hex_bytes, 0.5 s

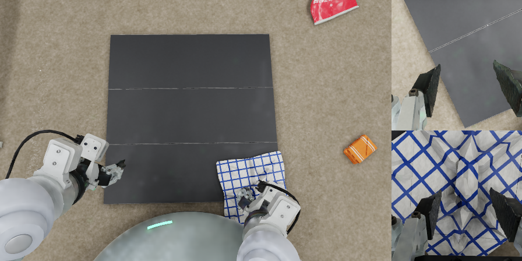R 171 689 -55, 17 94 29, 86 0 -51, 55. L -194 612 36, 13 94 32, 92 1 -39, 59. Camera 732, 2 99 17, 100 -2 0

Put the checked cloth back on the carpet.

8DD81069680080C811671954B2087A7C47F1899676
